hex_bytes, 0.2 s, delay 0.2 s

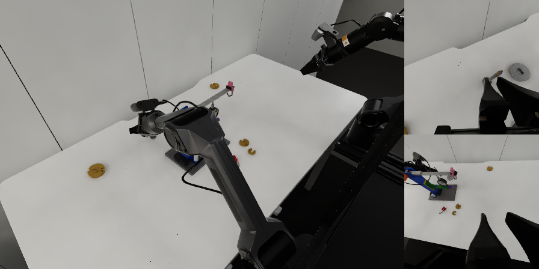R 347 406 737, -56 76 33, 60 9 79, 39. L -195 626 684, -20 70 68, 96 1 28, 22. Camera 686, 0 69 72, 100 0 0

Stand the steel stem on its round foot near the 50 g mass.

8008008008008008009A87FB7E982F800800800C6E
